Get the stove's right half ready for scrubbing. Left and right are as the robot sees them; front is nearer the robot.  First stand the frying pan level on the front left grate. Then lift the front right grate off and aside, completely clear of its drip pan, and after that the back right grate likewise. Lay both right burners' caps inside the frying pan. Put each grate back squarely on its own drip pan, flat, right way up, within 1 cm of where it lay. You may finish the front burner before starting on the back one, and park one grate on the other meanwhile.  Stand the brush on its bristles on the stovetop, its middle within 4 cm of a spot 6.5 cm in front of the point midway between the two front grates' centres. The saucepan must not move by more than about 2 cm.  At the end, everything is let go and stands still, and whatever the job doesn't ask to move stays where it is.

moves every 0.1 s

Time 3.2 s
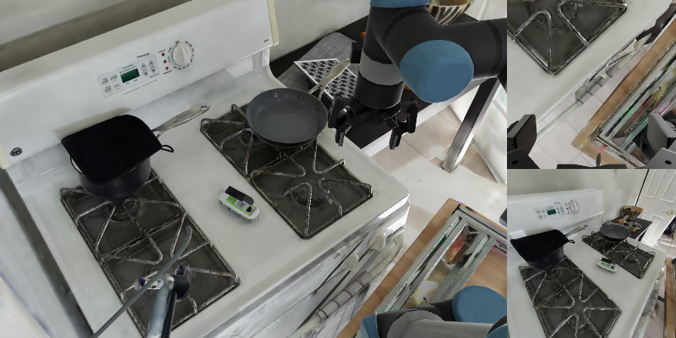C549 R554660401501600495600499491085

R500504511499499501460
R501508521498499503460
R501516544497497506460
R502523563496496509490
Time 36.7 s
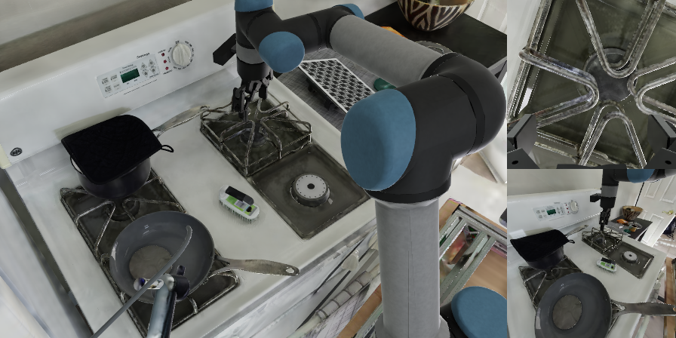C549 R503701472500600500552500585085

R508499526500505500500
R505499516500503500500
R504498509
R503498505
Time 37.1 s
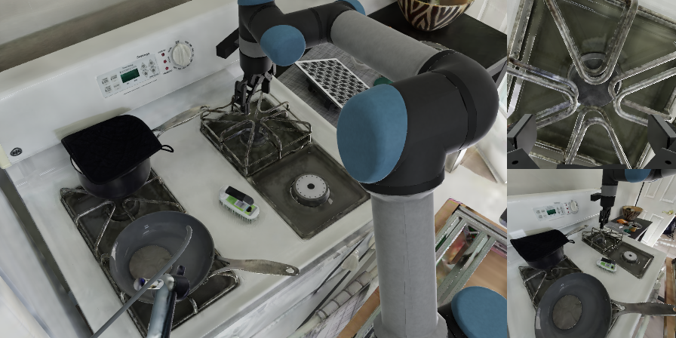C549 R504702476500600500554500584085

R502498504
R502498503
R501499502
hold
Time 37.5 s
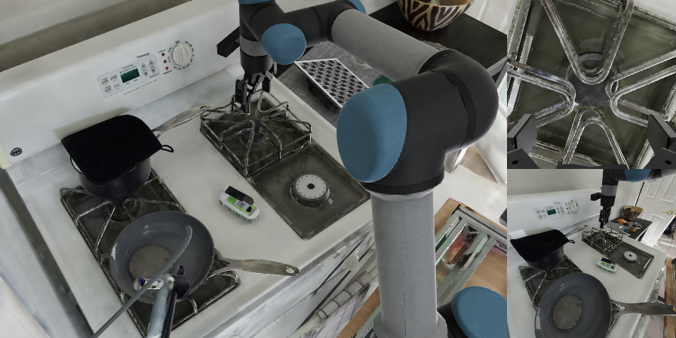C549 R505701477500600500555500584085

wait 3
R500509500
R500519499
R500527499
R500534499500501500500
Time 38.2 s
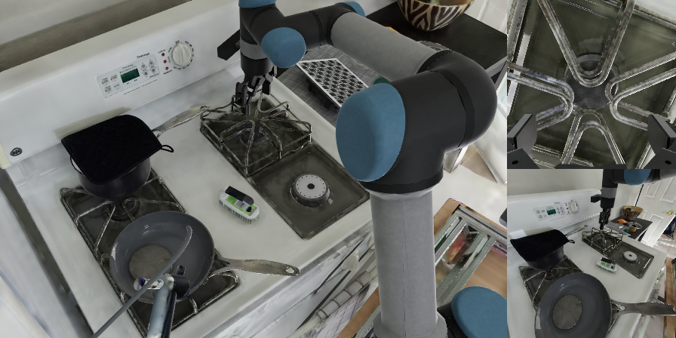C549 R505704477500600500555500584085

R500534499
R500533499
R500528499
R500524499
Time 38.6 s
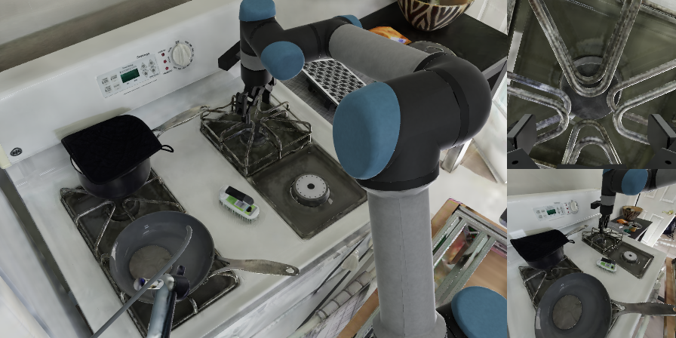C549 R505712477500600500556500583085

R500519499
R500514499
R500510499
R500506499
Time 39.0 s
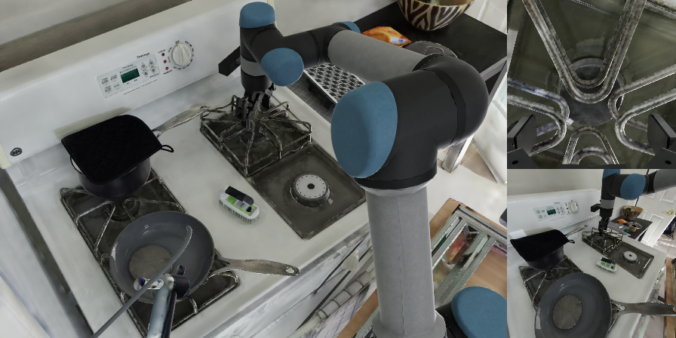C549 R505715477500600500556500583085

R500504499
R500503499
R500502499
hold
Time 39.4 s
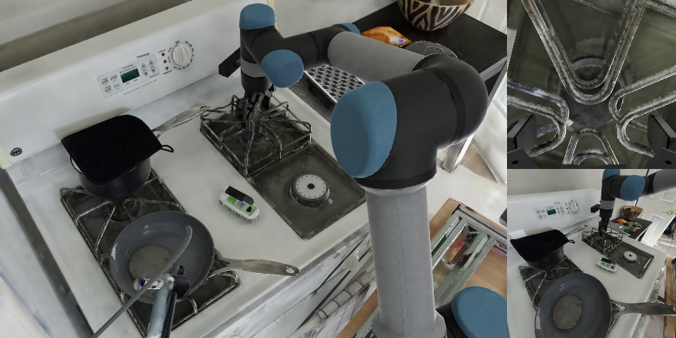C549 R505716477500600500556500583085

hold
hold
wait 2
R500499500500500500460
R500499500500500500460
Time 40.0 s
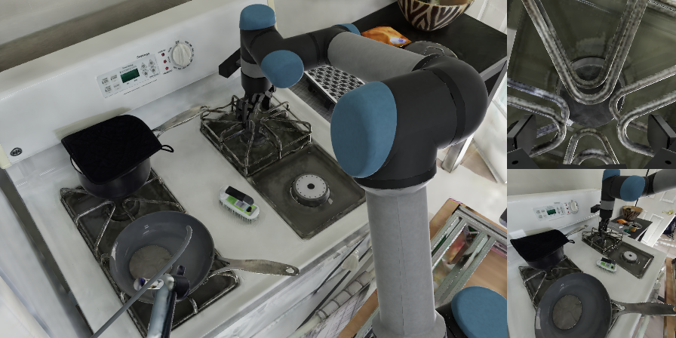C549 R505716477500600500556500583085

R500498500500500500460
hold
R500498500500500500460
R500498500500500500460
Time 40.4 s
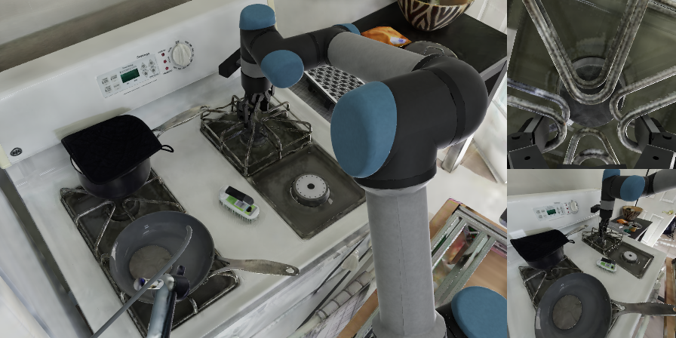C549 R505716477500600500556500583066

R500488500500500500460
R501478500500500500460
R506471492
R512466485
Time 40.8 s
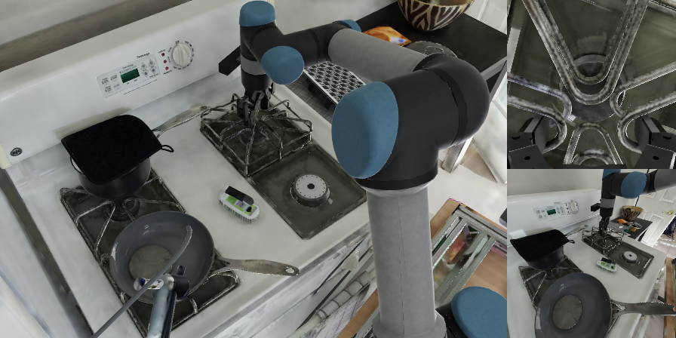C549 R505713476501600499556501583065

R524472468
R536479453
R546486440
R553491431501499501490
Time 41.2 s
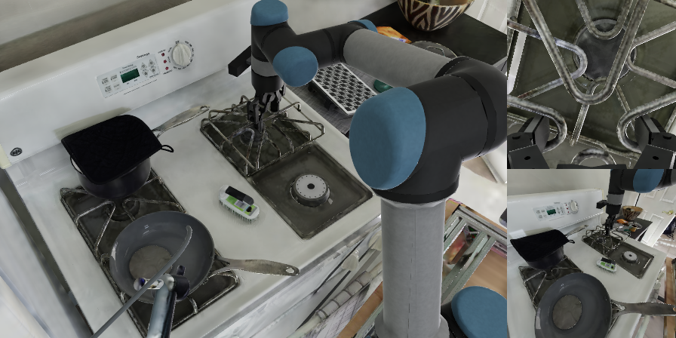C549 R513708466501600499556501583065

R557494426
R558496423
R556497426
R553498429
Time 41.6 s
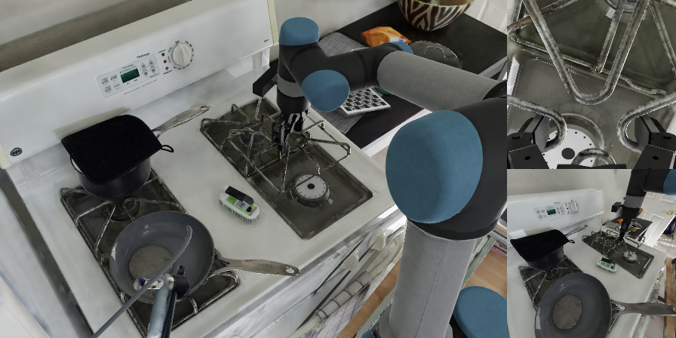C549 R527707448500600499555501584065

R546502439
R540506447
R528520463
R519533476
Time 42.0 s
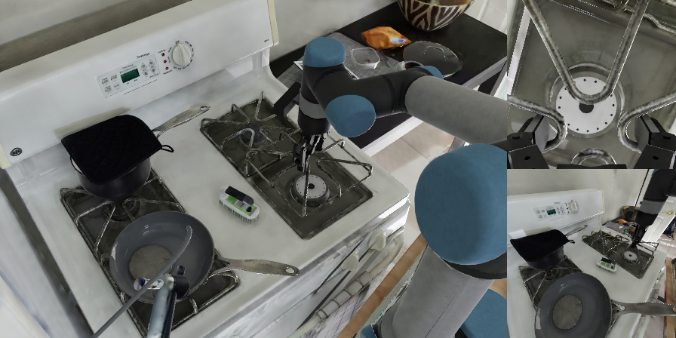C549 R536709436500600499555501584065

R510540488
R505543495
R502538499
R500532500
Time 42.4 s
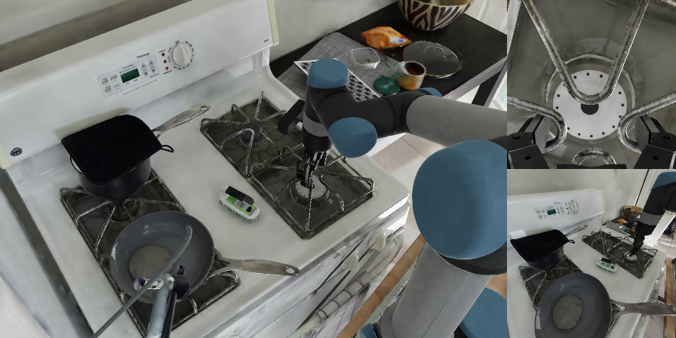C549 R538719433500600499555501584065

R500522501
R500513501
R500507501
R500503501
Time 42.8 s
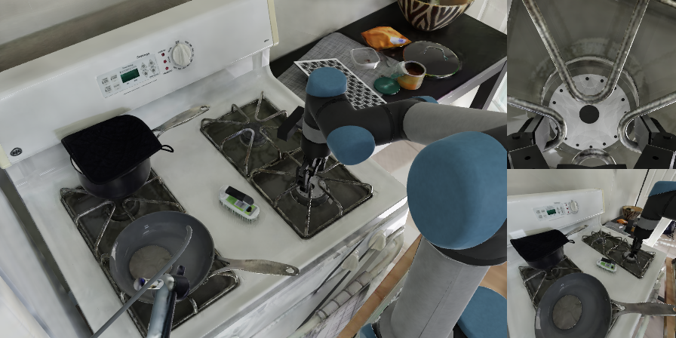C549 R538723433500600499555501584065

hold
hold
hold
R500501500501499500514
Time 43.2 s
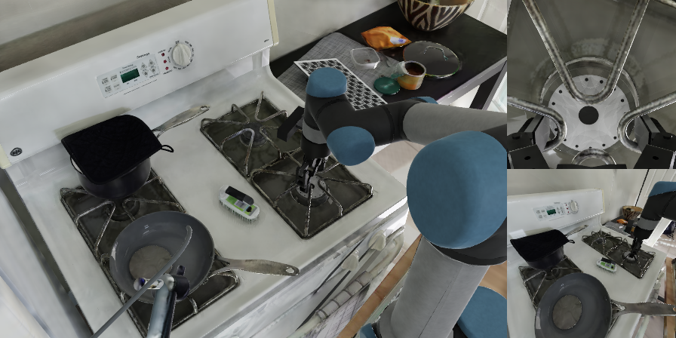C549 R538723433500600500555500584065

R500502500501499500505
R500503500500500500505
R500503500500500500505
R500504500500500500505
